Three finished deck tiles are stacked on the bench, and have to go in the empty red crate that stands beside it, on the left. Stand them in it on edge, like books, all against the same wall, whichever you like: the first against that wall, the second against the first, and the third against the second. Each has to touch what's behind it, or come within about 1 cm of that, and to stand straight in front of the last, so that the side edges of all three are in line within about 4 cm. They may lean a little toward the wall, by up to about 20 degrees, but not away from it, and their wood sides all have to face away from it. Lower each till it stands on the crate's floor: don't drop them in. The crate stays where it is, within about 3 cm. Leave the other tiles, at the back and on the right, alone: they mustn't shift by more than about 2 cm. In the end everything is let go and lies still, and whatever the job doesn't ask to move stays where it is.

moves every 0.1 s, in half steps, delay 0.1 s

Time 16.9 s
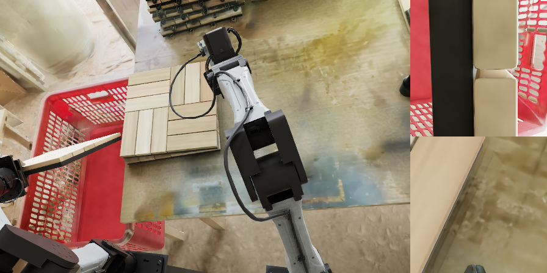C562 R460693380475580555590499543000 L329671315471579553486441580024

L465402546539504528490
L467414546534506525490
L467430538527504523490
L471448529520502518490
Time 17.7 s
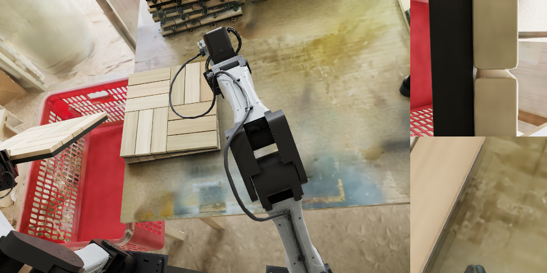C562 R460693380475580555590499543000 L327660320465567566493428569024

L489490504504500507490
L495496503
hold
hold
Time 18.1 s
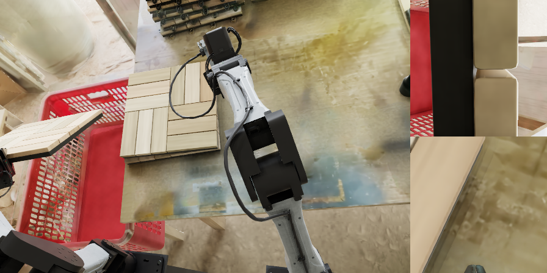C562 R460693380475580555590499543000 L325659321463564567495427568024

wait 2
L501516494494500499490
L499530488490500500490
L499558476481500498490
L498584464473498498490
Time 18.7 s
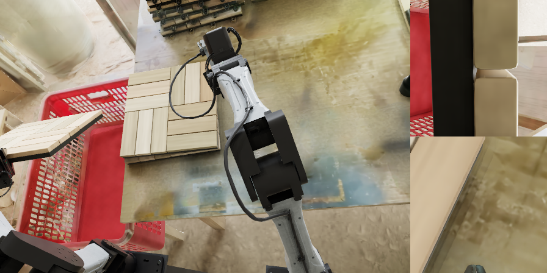C562 R460693380475580555590499543000 L325659321463564567498427569024

L499594459470496494490
L500606453464496493490
L499610449462496494490
L499622447459496492490
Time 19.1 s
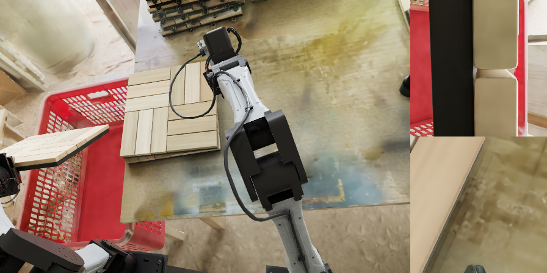C562 R460693380475580555590499543000 L325667317463570561499434575024

L499606455465496491490
L500610453463496492490
L500608451462496494490
L503618446460496494490
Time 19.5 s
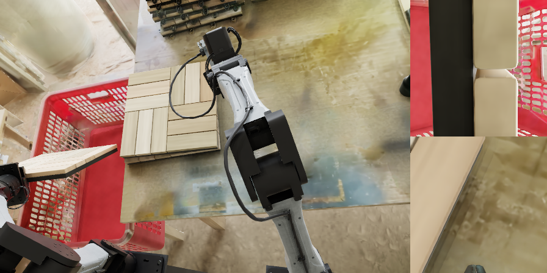C562 R460693380475580555590499543000 L325678313464577553498443582024

L504602452463494492490
L507608445461494490490
L508612443459496490490
L509624437455496491490
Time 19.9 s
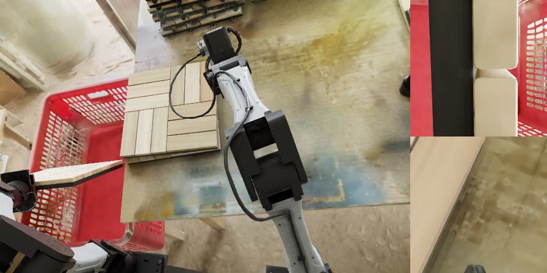C562 R460693380475580555590499543000 L323689309463582544499452588024

L512608440459494490490
R500504498 L517612435457494489490
R498508498 L518614433455494489490
R498510498498498500500 L517626429451496490490
